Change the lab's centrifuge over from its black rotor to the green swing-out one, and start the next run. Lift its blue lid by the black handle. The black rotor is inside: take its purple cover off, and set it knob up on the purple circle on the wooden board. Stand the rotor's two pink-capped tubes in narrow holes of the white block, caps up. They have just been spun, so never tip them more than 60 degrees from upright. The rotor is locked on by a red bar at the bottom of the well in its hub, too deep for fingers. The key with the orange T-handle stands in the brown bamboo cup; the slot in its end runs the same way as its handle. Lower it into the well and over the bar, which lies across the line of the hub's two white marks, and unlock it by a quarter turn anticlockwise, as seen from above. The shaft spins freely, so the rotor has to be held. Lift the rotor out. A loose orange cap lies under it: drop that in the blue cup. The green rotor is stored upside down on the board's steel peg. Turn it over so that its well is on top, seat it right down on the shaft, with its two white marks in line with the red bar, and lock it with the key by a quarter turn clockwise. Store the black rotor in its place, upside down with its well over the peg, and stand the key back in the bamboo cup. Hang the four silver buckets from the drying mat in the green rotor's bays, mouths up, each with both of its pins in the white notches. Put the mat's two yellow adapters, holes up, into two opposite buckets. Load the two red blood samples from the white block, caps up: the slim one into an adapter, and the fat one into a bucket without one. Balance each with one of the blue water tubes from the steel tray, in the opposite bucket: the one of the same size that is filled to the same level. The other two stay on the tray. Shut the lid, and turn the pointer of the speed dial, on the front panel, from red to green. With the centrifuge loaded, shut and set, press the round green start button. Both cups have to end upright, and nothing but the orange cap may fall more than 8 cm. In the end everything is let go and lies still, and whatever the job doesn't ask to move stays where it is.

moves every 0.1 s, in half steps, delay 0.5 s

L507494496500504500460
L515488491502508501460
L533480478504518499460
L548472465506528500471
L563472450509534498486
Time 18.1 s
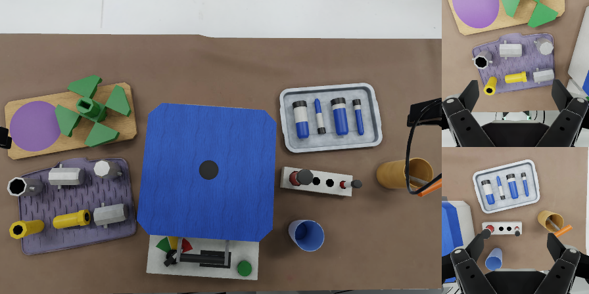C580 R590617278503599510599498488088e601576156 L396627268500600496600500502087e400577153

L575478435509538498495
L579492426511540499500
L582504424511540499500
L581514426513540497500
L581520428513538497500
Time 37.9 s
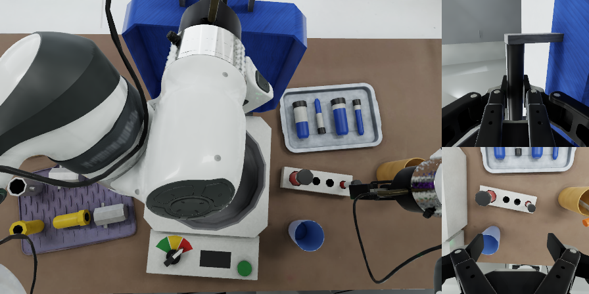C580 R580648251500600500600500508088e630578142 L497592329505539592498592461020e419592182

L496508499
L496508499498498499522
L496508499498498499522
L496508499498498499522
L501506496498500499515
L511500488
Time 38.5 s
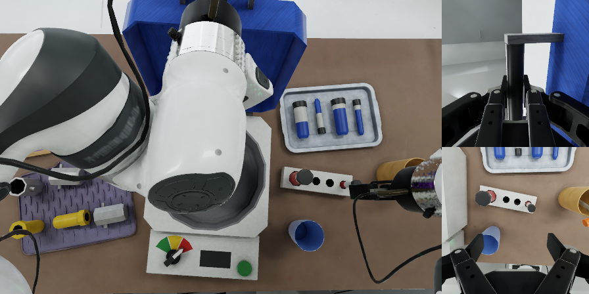C580 R580648251500600500600500508088e630578142 L497592329505538592498592462020e419593183

L514496487
L514496487
L509496488
L504498491
L497498495
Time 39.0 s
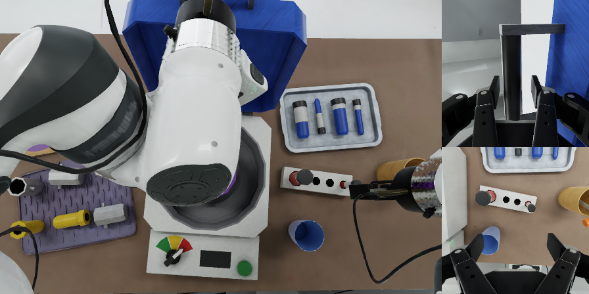C580 R580648251500600500600500508088e630578142 L495594331504539592498592461042e419593183

L495500497
L495500497
L492496490
L492492481
L492488461
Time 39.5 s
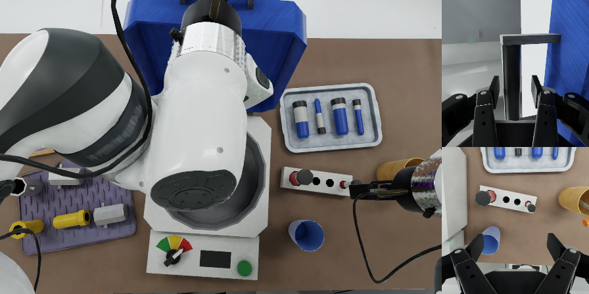C580 R580648251500600500600500508088e630578142 L497593330505539592498592461042e419593183

L491484442496498501500
L488490420489498501500
L484496405481498501500
L481514400474500504500
L479528399469502506500
L479546406467502506512
L480558412467502506512
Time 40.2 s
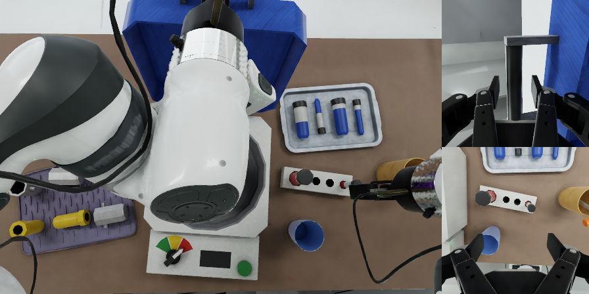C580 R580648251500600500600500508088e630578142 L498591325505540592499592460042e418590179

L482566419467502506512
L483570423467504506500
L484570428467504506500
L483570429465504505500
L483570431465504505500
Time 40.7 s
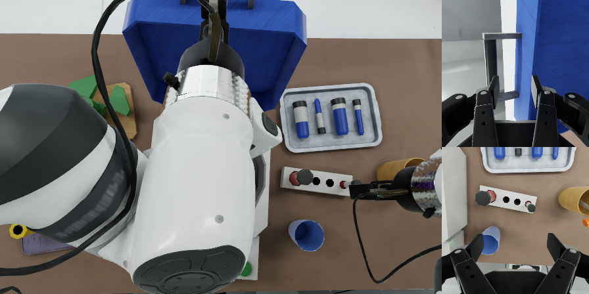C580 R580648251500600500600500508088e630578142 L497595308504555583500583445053e416584169

L485568432468506504500
L488568435468506504500
L488570437468506504500
L487570439468504504500
L489570441468504502500
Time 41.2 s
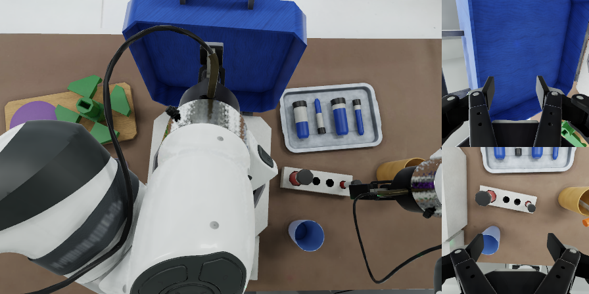C580 R580648251500600500600500508088e630578142 L496609295503572569499569428054e415581163

L490570444467506502500
L490570444467506500500
L491572446467506500500
L493572448467506500500
L496574451467506500500
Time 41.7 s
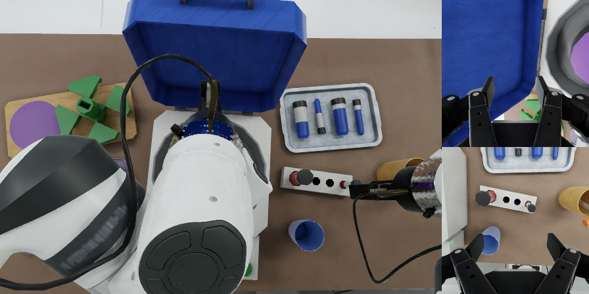C580 R580648251500600500600500508088e630578142 L495624284501585552498552415054e415581161

L500576454468506498500
L504580460466508497500
L507584465466508497500
L509580473466508495500
L511572480470506494500
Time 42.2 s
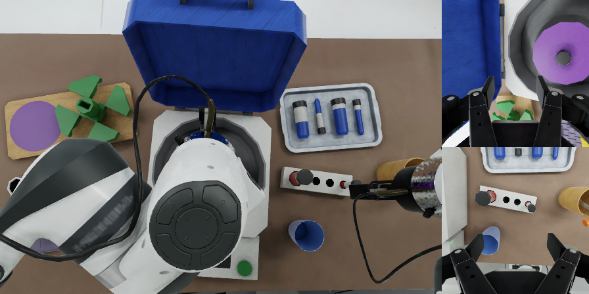C580 R580648251500600500600500508088e630578142 L493640272499595531498531405054e415581161

L514562487475506493500
L514540493481506493500
L513530497486506492500
L513524497487508493500
L513522499487508493500
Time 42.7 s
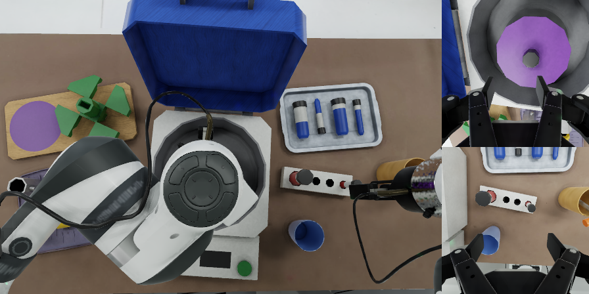C580 R580648251500600500600500508088e630578142 L492655264497599513498513401054e415582164

L513522499487506493500
L513522499489506493500
L512522501489506493500
L512522501489506493500
L512520501489506493500
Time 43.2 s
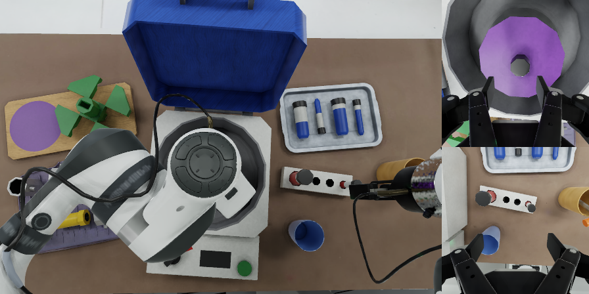C580 R580648251500600500600500508088e630578142 L492661262497600507498507400054e415583168

L514514502492506492500
L514508504492506492500
L514504504494506492500
L513502505494506492500
L513502505494506492500
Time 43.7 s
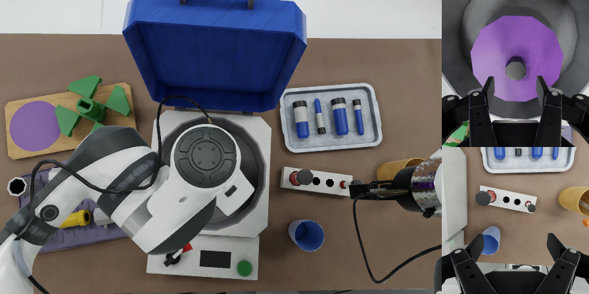C580 R580648251500600500600500508088e630578142 L492664262496600503498503400054e415584169

L513502505494506492500
L513500507496506493500
L510498509498504493500
L510498509
L507498506
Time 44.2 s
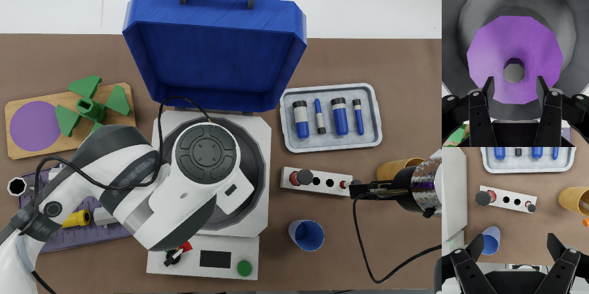C580 R580648251500600500600500508088e630578142 L492666261497600501497501400054e415585170

L505498503
hold
hold
hold
hold
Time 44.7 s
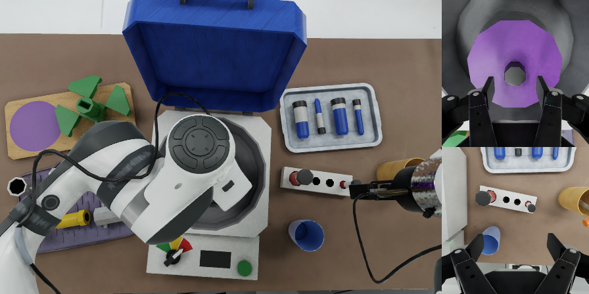C580 R580648251500600500600500508088e630578142 L493666262500600499495499400054e415585171

hold
L500510500
L498520499
L499520498
L497526497
L497526497
L495528497
L494528498
L494528498
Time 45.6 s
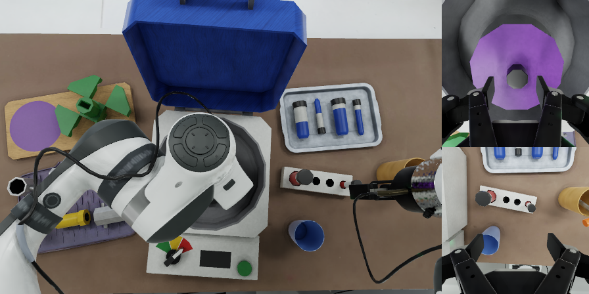C580 R580648251500600500600500508088e630578142 L494666262501600500495500400054e415586172

L492526500
L492520500
L490514499
L490508499
L489506501
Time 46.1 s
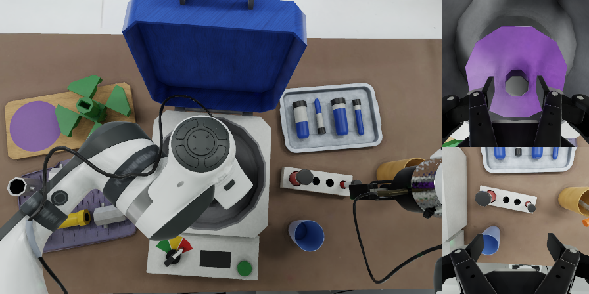C580 R580648251500600500600500508088e630578142 L495670262502600499494499400054e415586173

L489506501
L489506501
L490506499
L492504500
L492500500503498505460
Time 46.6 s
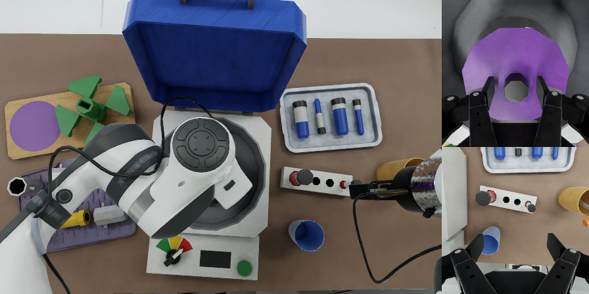C580 R580648251500600500600500508088e630578142 L495672262502600499494499400054e415586173

L494498500503498505460
L496496501503498503460
L495498497501498504462
L495500497501500504471
L495500497501500504471
L495500497501500502471
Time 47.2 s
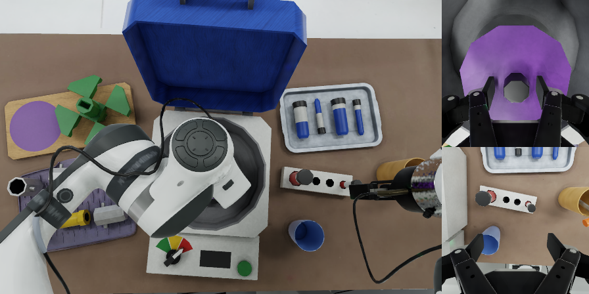C580 R580648251500600500600500508088e630578142 L494673262502600499495499400038e415586173

L494500498
L496500499
L496500499
L496500499
hold
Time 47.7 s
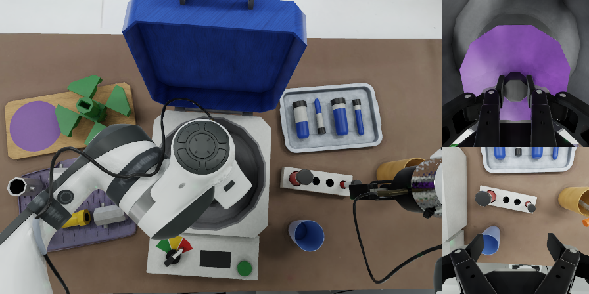C580 R580648251500600500600500508088e630578142 L494672262501600500495500400029e415586173

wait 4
L500494500
L500488500
L498468499
L498448499
L489420501
L482396504
L463394507499498498490
L450402508
L436426506496500493490
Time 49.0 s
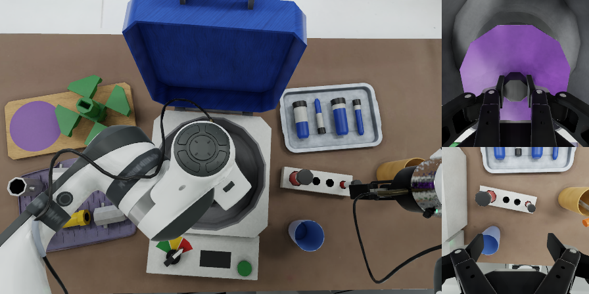C580 R580648251500600500600500508088e630578142 L493672262500600500496500400029e415585171

L430446506494500490490
L424464505494500490490
L423476502494500490490
L421482500496500491490
L422484498496502491490
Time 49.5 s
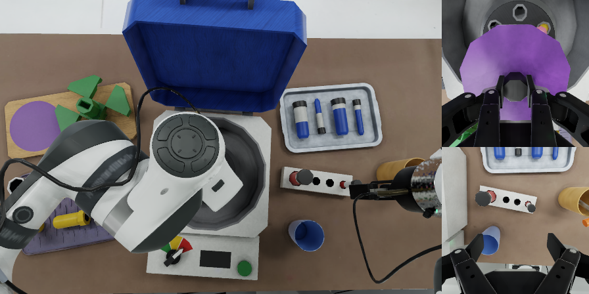C580 R580648251500600500600500508088e630578142 L482656264496600502499502400029e413582166

L424484499496502491490
L425486501498502491490
L427488503499500489490
L427490503499500489490
L428492508501502490490
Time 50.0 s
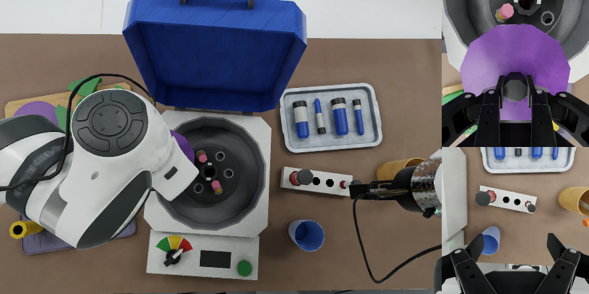C580 R580648251500600500600500508088e630578142 L465653266496600501502501400029e410580161

L429494510501502490490
L430496513503502488490
L432498515503502488490
L433500518503502488490
L433500518503502488490
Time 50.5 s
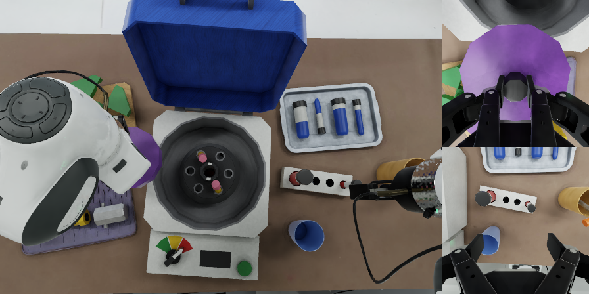C580 R580648251500600500600500508088e630578142 L446653267495600499505499400029e407578156

L435502520503502488490
L434504522503502488490
L434506524503502488490
L435506526505502489490
L435508528505502489490
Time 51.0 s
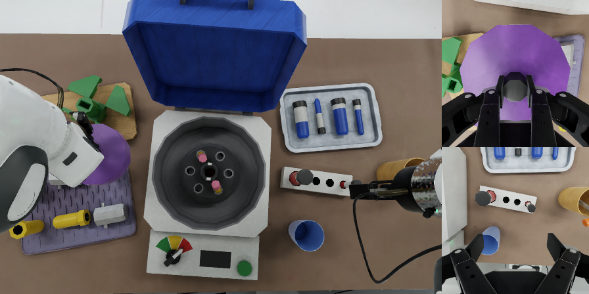C580 R580648251500600500600500508088e630578142 L428654269495600499508499400029e405578153

L436510531504502491490
L436512533504502491490
L435516537504502491490
L435520541504502491490
L434526547503502490490
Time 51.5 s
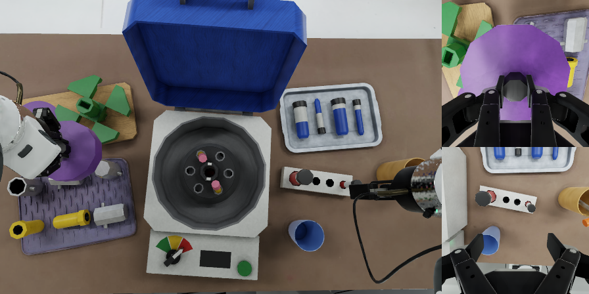C580 R580648251500600500600500508088e630578142 L410657271496600498511499401029e403577153

L435532551503502490490
L434536555502502492490
L432538561502502492490
L434538563504502493490
L432540569503502495490
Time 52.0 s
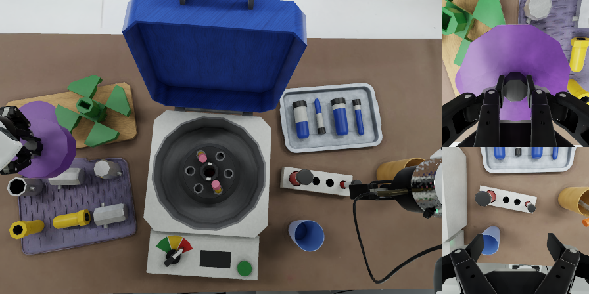C580 R580648251500600500600500508088e630578142 L393660272497600499514499401029e400578154

L432542571503502495490
L435548574503504495490
L435552576503504497490
L440560579503504497490
L446566581503502497490
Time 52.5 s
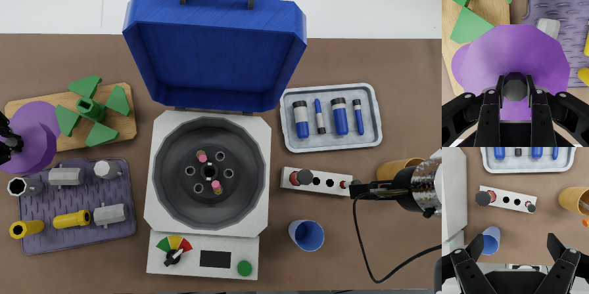C580 R580648251500600500600500508088e630578142 L378667275498600499517499401029e397579159

L457572584
L465574584
L479556573
L488552569502504499490
L494544563
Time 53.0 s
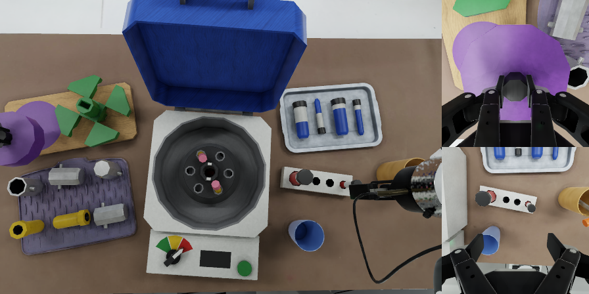C580 R580648251500600500600500508088e630578142 L365678282499600499520499402029e392583169

L495542559
L498532553
L501530550
L502528548
L502526546
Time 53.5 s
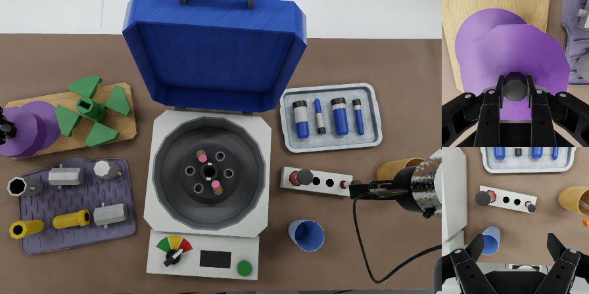C580 R580648251500600500600500508088e630578142 L361689288500600498521498402029e388587177

L505526545
L505526543
L505526543
L506528541
L506522539
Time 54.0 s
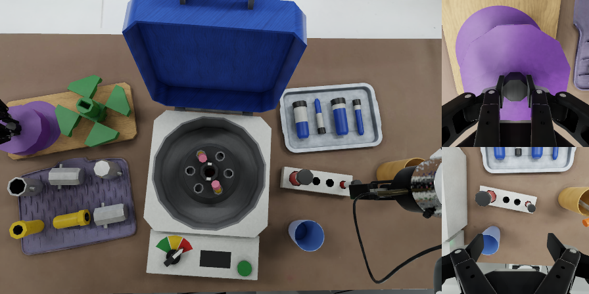C580 R580648251500600500600500508088e630578142 L360693290500600498521498402029e387589180

L506518539
L507512537
L507510537
L507508537
L507508537
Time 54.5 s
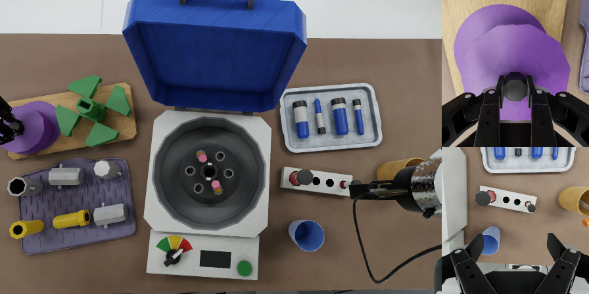C580 R580648251500600500600500508088e630578142 L360696291500600498520498402029e387590181

L506508533
L505506526
L502504517
L500500508
hold
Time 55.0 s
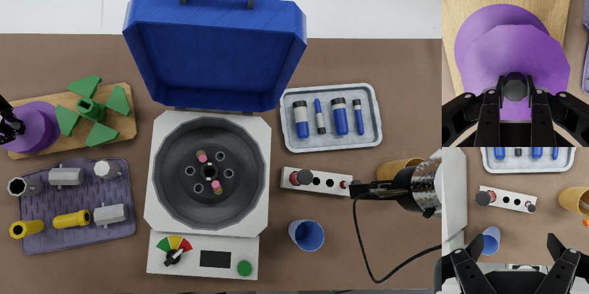C580 R580648251500600500600500508088e630578142 L360697292500600499520499402029e386591182

L500498494
L500498492
L500498492
L500498492
L500498492
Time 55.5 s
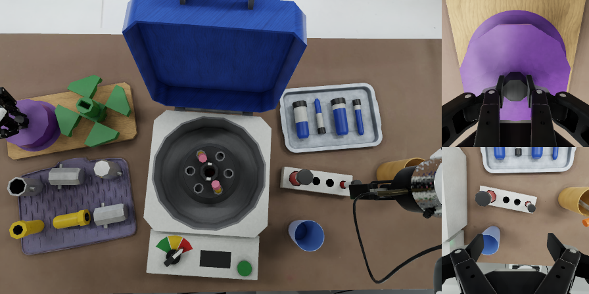C580 R580648251500600500600500508088e630578142 L361698296500600500519500402029e386593185

L500498492
L500498492
L502498492
L502498492
L502498492
L502498492
L502498492
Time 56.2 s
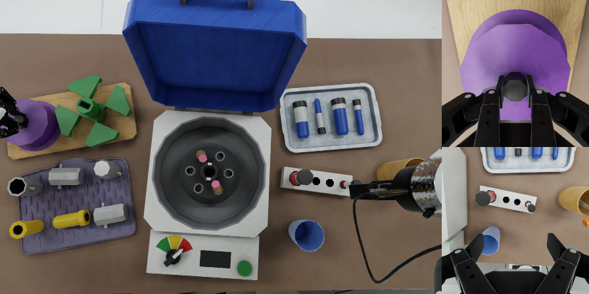C580 R580648251500600500600500508088e630578142 L360698296500600500519500402029e385593185

L502498492
L502498494
L501498496
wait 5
L499498502500498500522
L499498502500498500522
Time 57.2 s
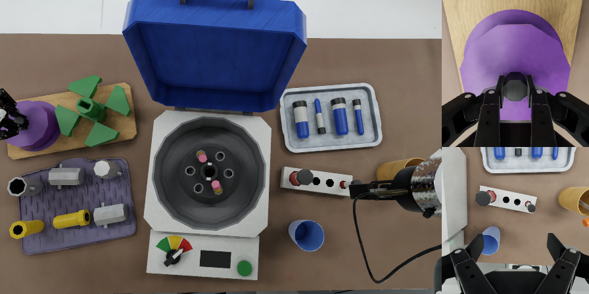C580 R580648251500600500600500508088e630578142 L361698295500600500519500402029e386593184

L499498502500500500522
L499498502500500500515
hold
L499504502
L499506502
L499506502
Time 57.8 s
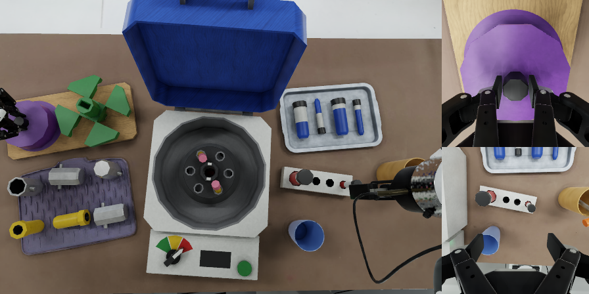C580 R580648251500600500600500508088e630578142 L361697295500600500519500402048e386593184

L499506502
L499506502
L499506502
L499504502
R494492500498498499460 L499494502
R485484502499496498460 L499484502
R464472503497494497460 L502460499500494500500
R447462505495492497471 L505434495500488500500
R431464509493490496486 L514410485502478501500
R420472512491490496500 L525398476502470499500
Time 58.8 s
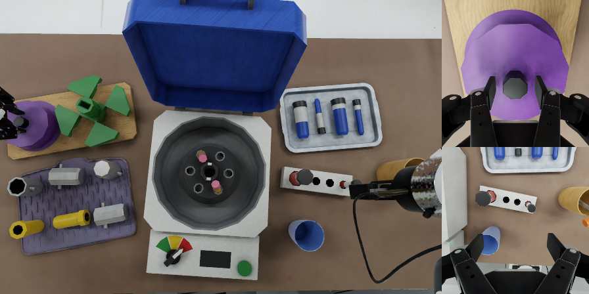C580 R580648251500600500600500508087e629578143 L361697295500600500519500402051e386592184

R430484515491494494500 L528412472502474499500
R429496519491494494500 L539418463502470499500
R427502520491492494500 L549426455501464496500
R435502518491492494500 L550442453501466496500
R433506518491490496500 L555440446501464496500
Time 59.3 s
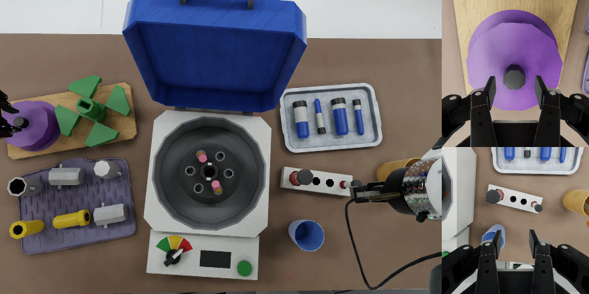C580 R571643250499600500599501514042e627578145 L361688294499600499528499404051e387591181

R429508519491490496500 L559438439503462495500
R436508516491488496500 L555446442503466495500
R433510520491488496500 L559444435503464495500
R427514520489486495500 L563442432503460495500
R437512521491488496500 L558452439504466493500
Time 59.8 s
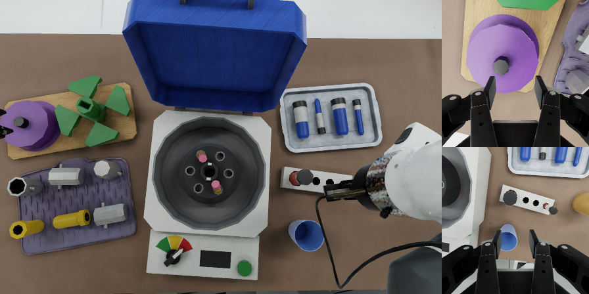C580 R558643251501600497599499517042e618576150 L366674288498600499549500413051e391585172

R430518523491486496500 L562450436504464493500
R422522523491486496500 L563448432504462493500
R437518521491488496500 L554460444504470493500
R430522521491488496500 L557458441504468493500
R422526521491486496500 L562456438504466493500
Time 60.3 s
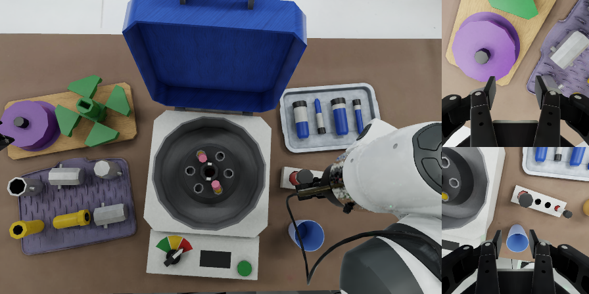C580 R548645251503600495598499521042e609575153 L373666279497600499567501425051e395581163

R412532520488484497500 L568454431504460493500
R405536523489482495500 L574450424503458495500
R403542524489482495500 L575450420503458495500
R401546524489482493500 L573450418503458495500
R401552524489482495500 L573454418506458493500
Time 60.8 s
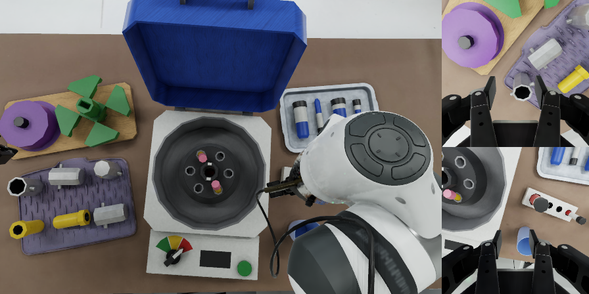C580 R536648252504600492597498526042e596576156 L380659271497600499581501441051e399578153

R401554522489482495500 L573458418506456493500
R405560523489482495500 L573462418506456493500
R409564524488482497500 L574466416504458493500
R434552522490484497500 L556476436504470493500
R444554523490486499500 L553486441504474493500
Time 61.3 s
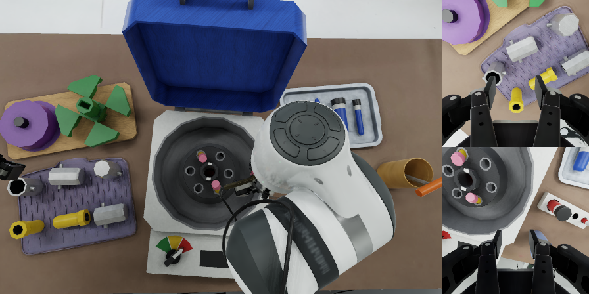C580 R521653252506599488595498532042e581580160 L391650259497600498594502465051e403576141

R450552518490486499500 L549494447504474493500
R453552514489486501500 L551496449504474493500
R461544515491488502500 L542496459504482493500
R466546512491488502500 L536500464506486493500
R472546511491490502500 L533502467506488491500
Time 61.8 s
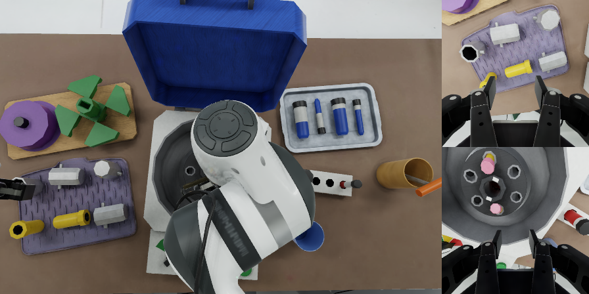C580 R507661253509599486592497538042e568586164 L401644247496600498599503488051e407576129

R472546511491490504500 L533506469504488491500
R474544514491490504500 L532506473506490491500
R474544514491490504500 L531504477506490493500
R475544516493492504500 L530504479506492493500
R475544516493492504500 L530502481508492494500
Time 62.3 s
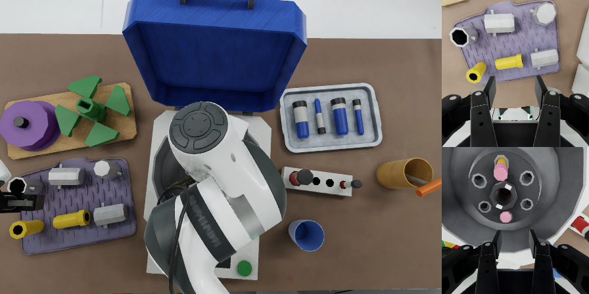C580 R502666253511598485591497542042e563590166 L406645241497600498600503501051e410577123

R475544516493492504500 L529502483508492492500
R477538517493492504500 L526500486508494492500
R479534517495492505500 L523498490508496492500
R481530518495492505500 L520496495508498492500
R481528518495492505500 L519494497508500492500
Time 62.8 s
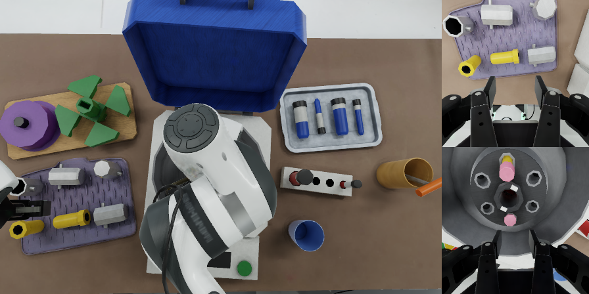C580 R500669252511598483590497543042e562591167 L408647238496600496600504507051e411578121

R481528516495492505500 L519494499508500492500
R483528516495492505500 L519494499508500492500
R487528517495494503500 L516496496508500494500
R492522514 L509496496505500497500
R494514507 L503498497
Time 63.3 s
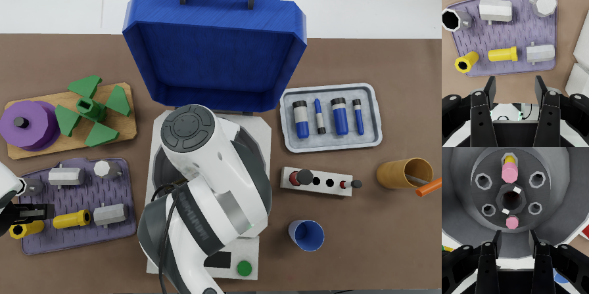C580 R500670252511598483590498544042e560593168 L409648237497600497600503509051e411578119

R496502501
R498494493
R502490492
R504490491
R506494491
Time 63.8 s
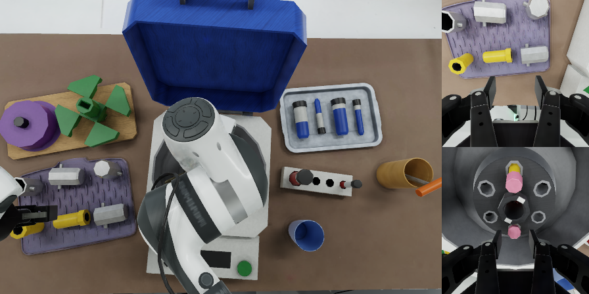C580 R498675255510598481589500546042e559595170 L411647236499600500600501509051e412579117

R506496493
R506496493
R505496495
R505496495
R505496495
